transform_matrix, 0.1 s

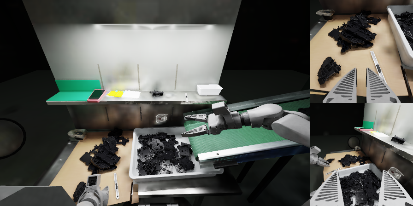R 261 -139 334, 33 84 -42, 94 -33 8, 119. L 96 284 57, 63 15 -77, 15 -99 -7, 27. Base. Camera -233 23 759, 86 -1 -51, 0 -100 0
right matrix: 0.074 0.941 0.330 0.261 0.426 -0.329 0.843 -0.139 0.902 0.078 -0.425 0.334; gripper: 0.119
left matrix: 0.765 0.152 0.626 0.096 0.072 -0.986 0.151 0.284 0.640 -0.070 -0.765 0.057; gripper: 0.027
base: 0.000 0.000 0.000

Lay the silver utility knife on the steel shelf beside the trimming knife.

right gripper: 0.120
left matrix: 0.771 0.231 0.594 0.113 0.154 -0.972 0.177 0.269 0.618 -0.045 -0.785 0.058; gripper: 0.029
